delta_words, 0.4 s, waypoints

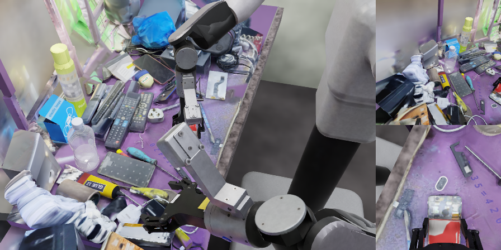R -3 784 677, 3 97 -26, -100 0 -9, 56. L -49 528 302, -64 59 49, 60 -1 80, 70. Camera 818, 0 74 68, 100 1 0

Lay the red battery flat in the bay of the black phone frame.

R left 1 down 5 away 2 ccw 1 close 11
